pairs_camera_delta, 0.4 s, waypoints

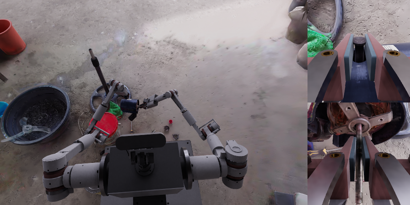R -103 31 1418, -64 27 72, 15 -88 46, 7. L -225 -44 1443, 16 28 95, 98 9 -19, 13. Camera 1502, -2 -51 -86

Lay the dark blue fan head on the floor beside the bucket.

R: position x=+12 y=+8 z=+20 rotation rx=+0.2 ry=-1.2 rz=-0.5 grip=-7 | L: position x=+12 y=+7 z=+21 rotation rx=+1.0 ry=-1.2 rz=-1.8 grip=-13
